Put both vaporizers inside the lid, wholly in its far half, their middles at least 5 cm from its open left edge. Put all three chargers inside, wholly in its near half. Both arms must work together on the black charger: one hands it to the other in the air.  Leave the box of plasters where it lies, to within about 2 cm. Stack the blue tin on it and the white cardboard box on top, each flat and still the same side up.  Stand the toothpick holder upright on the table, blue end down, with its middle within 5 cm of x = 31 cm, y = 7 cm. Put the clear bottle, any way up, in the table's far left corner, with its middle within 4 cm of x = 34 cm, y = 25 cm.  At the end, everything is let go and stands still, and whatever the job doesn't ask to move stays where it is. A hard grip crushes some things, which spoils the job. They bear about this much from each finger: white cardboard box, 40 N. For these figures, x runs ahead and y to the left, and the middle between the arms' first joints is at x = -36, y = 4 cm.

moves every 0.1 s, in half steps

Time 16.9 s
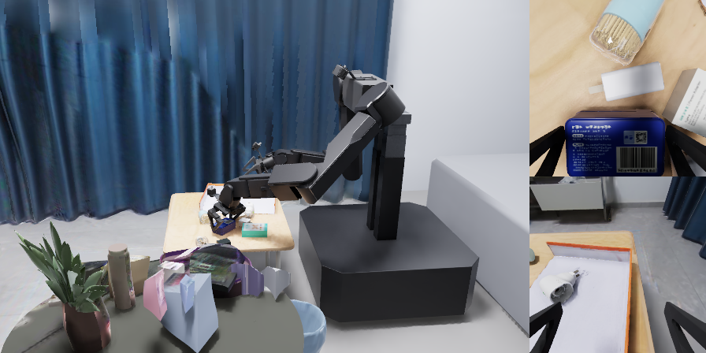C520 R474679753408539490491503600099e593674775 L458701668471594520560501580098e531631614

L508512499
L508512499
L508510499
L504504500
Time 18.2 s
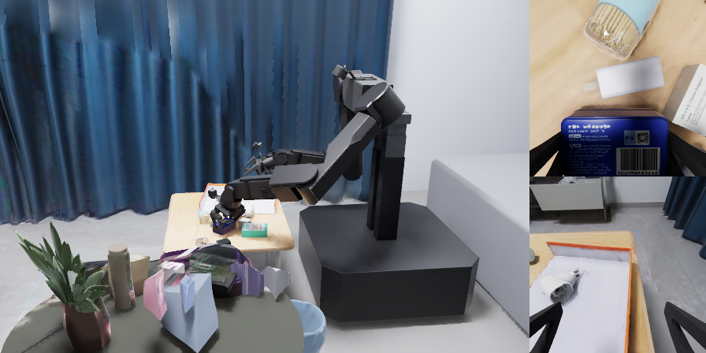C520 R474679753408539490491503600099e593674775 L459702668472594520560501580082e532632614

L500472498
L500446498
L504428502500514502490
L505422494500526504490
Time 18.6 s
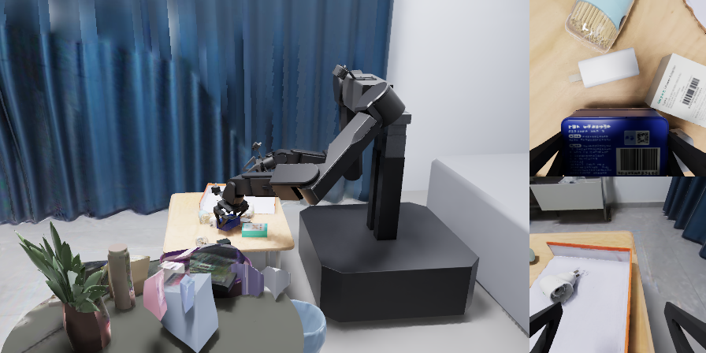C520 R474679753408539490491503600099e593674775 L463698669477595521565499576082e533630611

L508428483498532504490
L514436479497534506490
L524456478498536504490
L532468481498538502490
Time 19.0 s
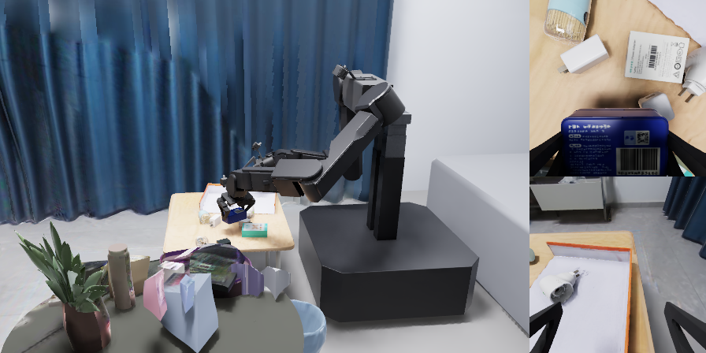C520 R474679753408539490491503600099e593674775 L470691667484595526582498557082e534625605

L526472481498536504490
L524470482499534506490
L524474480499534506490
L526480479499536506490
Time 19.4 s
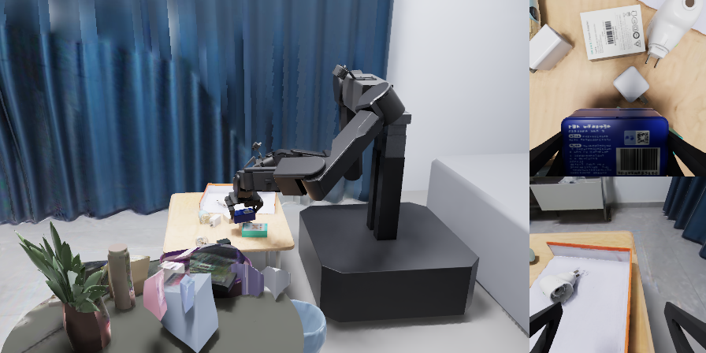C520 R474679753408539490491503600099e593674775 L478690665492595530594497533082e536621601

L527482477499536506490
L529484477501534506490
L526490479501532506490
L522494480502526504490
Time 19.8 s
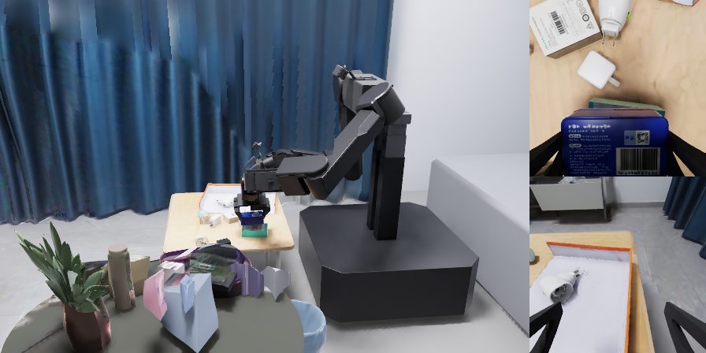C520 R474679753408539490491503600099e593674775 L487692662499594534600498509082e537619598

L516494486502520504490
L501498486500512504490
L497502490500508504490
L493506491
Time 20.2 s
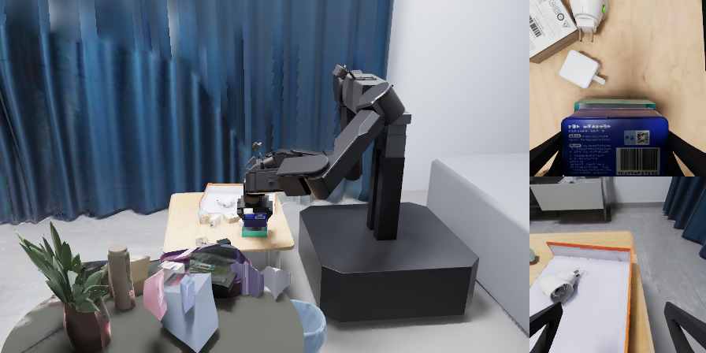C520 R474679753408539490491503600099e593674775 L489693662500594535600500500082e538619597

L495508493500502502490
L495510491
L497512494500502500490
L500516496500504500490
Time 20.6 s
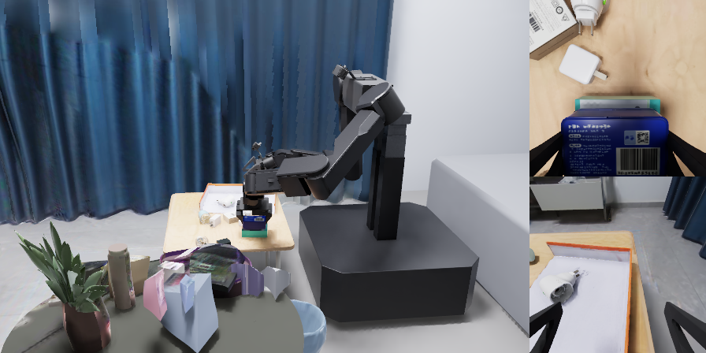C520 R474679753408539490491503600099e593674775 L488695660500594535600501498082e538619597

L500512498
L502504504
L502502504
L502502504
L502502504
L502502504
L500502504
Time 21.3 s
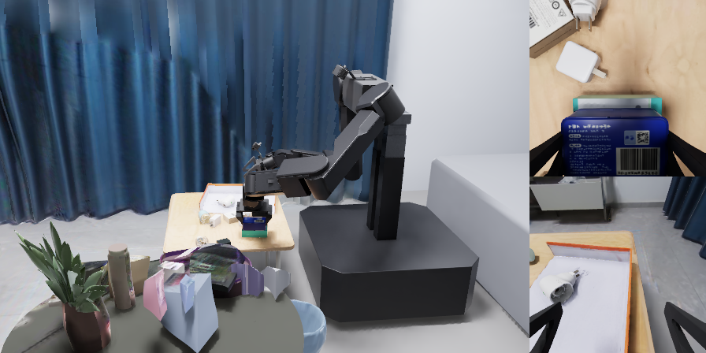C520 R474679753408539490491503600099e593674775 L488696660500594535600501497082e538619598

hold
hold
hold
hold
L500500498500500500519
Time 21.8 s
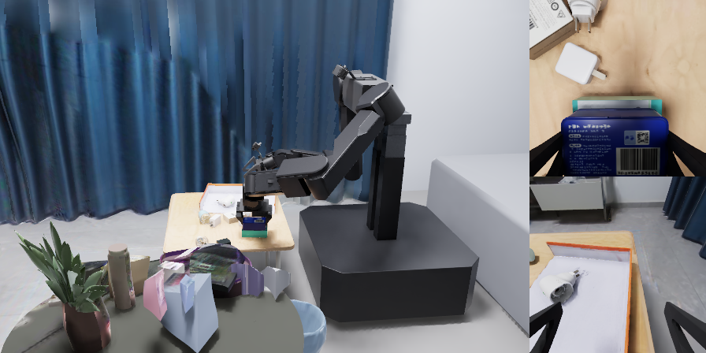C520 R474679753408539490491503600099e593674775 L488696660500594535600501497082e537619598

L500500498500500500519
L500500500500500500517
hold
hold
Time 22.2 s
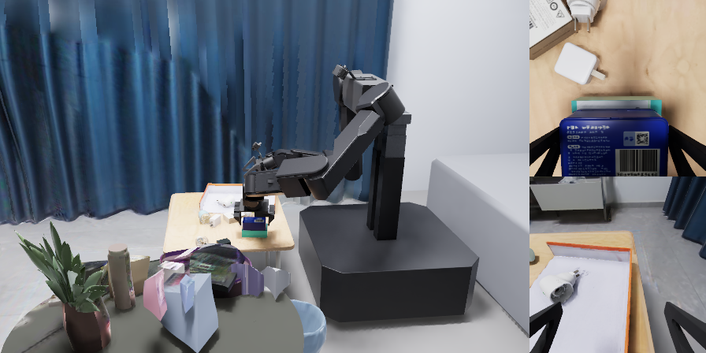C520 R474679753408539490491503600099e593674775 L489696660500594535600501497099e538619598

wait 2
L499470492
L499442486
L492428483498496502500
L480420476496490504500
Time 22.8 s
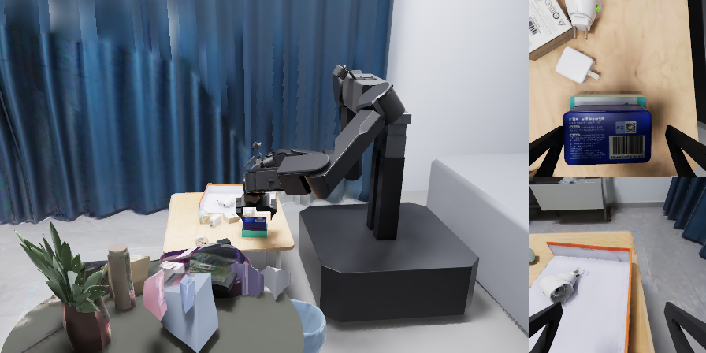C520 R474679753408539490491503600099e593674775 L490689660503594535600496500099e538617596

L475440493494480499500
L477460510492470495500
L478478520493468493500
L479478526495470493500
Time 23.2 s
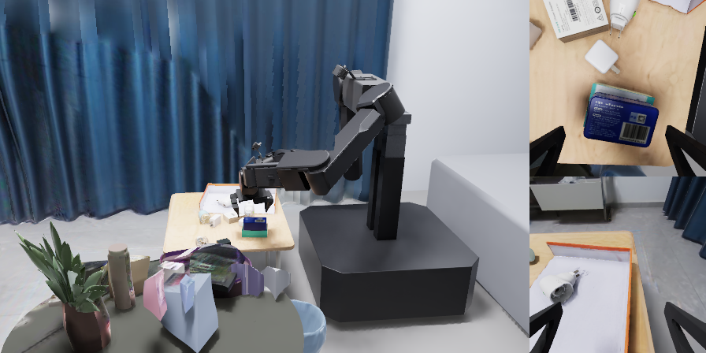C520 R474679753408539490491503600099e593674775 L486685659501596530596491526099e537614595

L478480534495470493500
L480482538495470493500
L482484536495470493500
L484486535497470494500
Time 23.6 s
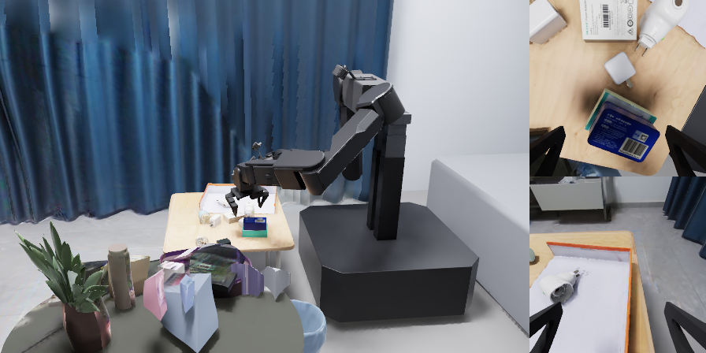C520 R474679753408539490491503600099e593674775 L481684664501597524585487550099e534616599

L486488535497468494500
L490492533497466494500
L496496536499468494500e482498520
L496494536499468492500e478494522
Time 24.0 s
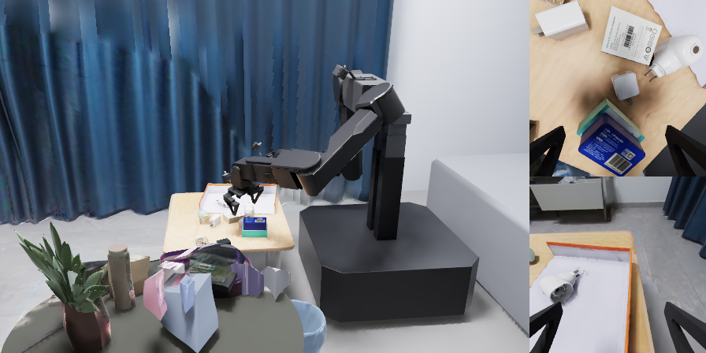C520 R474679753408539490491503600099e593674775 L479685668501598520566484573099e532618603

L491494527493470493500
L478478534496470498500
L476476534496468500500
L479478532496466500500e471484531
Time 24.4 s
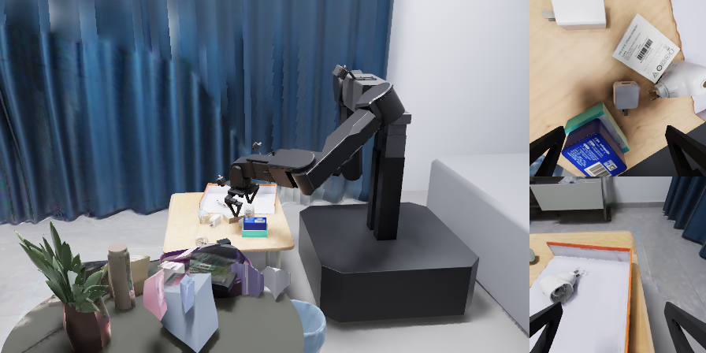C520 R474679753408539490491503600099e593674775 L477686672502599516543485589099e528619609

L480482532496468498500e468480533
L477480526492470499500
L475480529494466499500
L475484526494464499500
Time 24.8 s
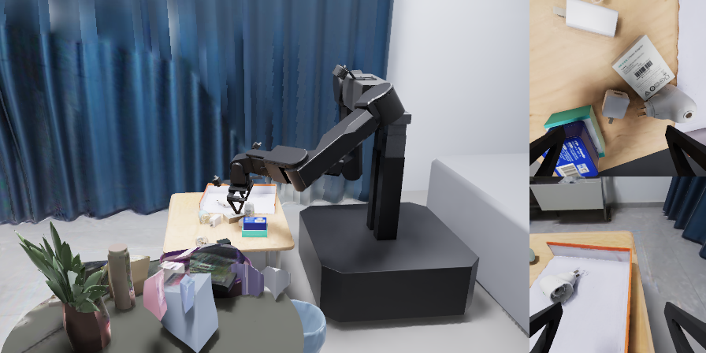C520 R474679753408539490491503600099e593674775 L475686677501599511518489598099e523619616

L473486523494464499500
L471486523496464502500e469482543
L471488525496464502500e469480545
L466484517490466501500
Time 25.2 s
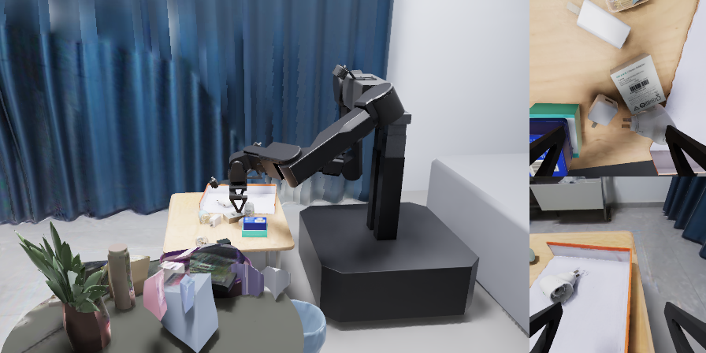C520 R474679753408539490491503600099e593674775 L473686681501600507491494599099e519619625

L465488522492462501500
L467492525494462501500
L469494527496462502500
L471502523496462502500
